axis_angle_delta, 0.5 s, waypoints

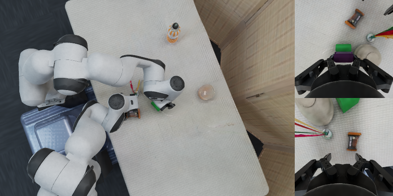R 310 5 56, 0 0 -100, -20 -98 0, 85. L 517 -39 58, -19 -7 -98, -34 94 0, 59. Camera 393 -141 1495, 4 10 -99, 93 -37 0

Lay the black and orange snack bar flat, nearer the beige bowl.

right position: 1.8 -2.3 -0.2; rotation: -0.16 -0.01 -0.99 0.7
left position: 0.1 0.5 4.4; rotation: 0.10 0.47 0.88 0.7; gripper: 1.9
